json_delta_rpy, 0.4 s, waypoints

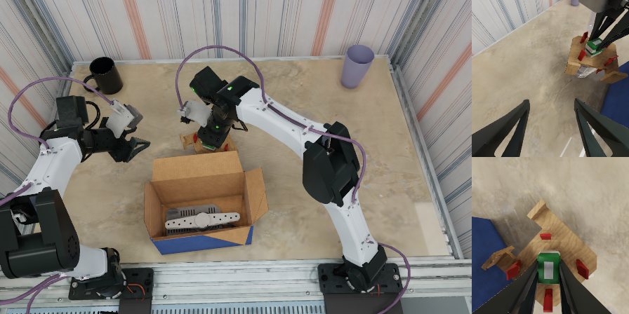R 350 66 129, 15 33 -93, 91 -40 0, 26. L 343 245 156, 49 -59 -65, -77 -64 0, 60. Camera -169 -2 936, 50 0 -87, -2 -100 -1

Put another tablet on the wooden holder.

{"right": {"position": {"x": -2.0, "y": -2.0, "z": -2.0}, "rotation": {"roll": -1.3, "pitch": 0.5, "yaw": 0.2}, "grip": 0.42}, "left": {"position": {"x": -0.4, "y": 0.4, "z": -0.8}, "rotation": {"roll": 0.1, "pitch": 0.0, "yaw": -0.4}, "grip": 0.65}}
